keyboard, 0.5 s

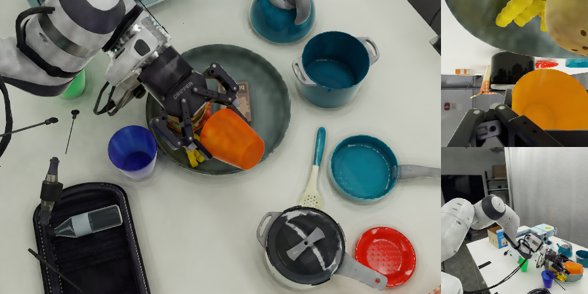R 9 824 347, 68 39 -62, 68 0 73, 77. Camera 918, 0 93 38, 100 0 0

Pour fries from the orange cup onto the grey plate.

> s1 k1 j2 x40
